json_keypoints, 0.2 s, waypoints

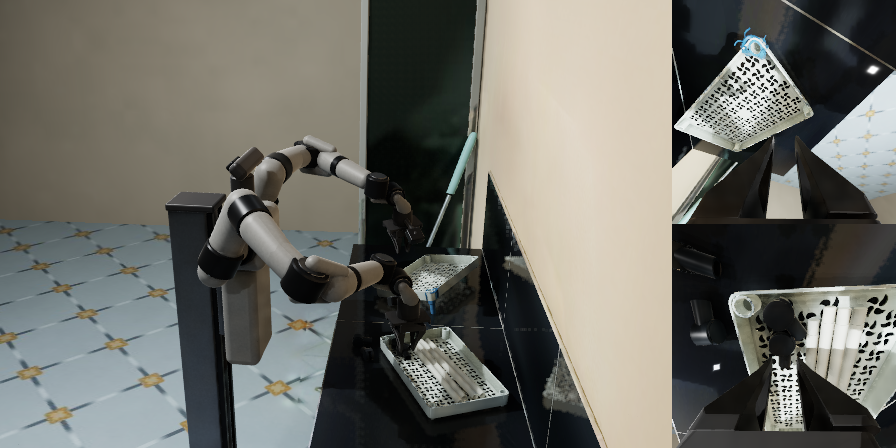R 457 -47 43, -1 0 -100, 93 38 0, 29. L 424 295 173, 3 13 -99, -89 -44 -8, 25. Base. Camera 496 -1553 925, -14 93 -34, 99 15 0
{"right": {"points": [458.1, -47.8, 163.4, 434.5, -56.7, 43.6, 480.3, -38.1, 43.3]}, "left": {"points": [421.2, 278.7, 292.3, 404.4, 284.8, 171.5, 444.5, 304.7, 175.4]}, "base": [0.0, 0.0, 0.000]}

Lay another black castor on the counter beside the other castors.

{"right": {"points": [458.2, -49.6, 149.2, 434.5, -58.2, 29.4, 479.8, -40.2, 29.1]}, "left": {"points": [421.1, 278.8, 292.2, 404.1, 284.8, 171.4, 444.4, 304.9, 175.2]}, "base": [-0.2, 0.0, 0.000]}
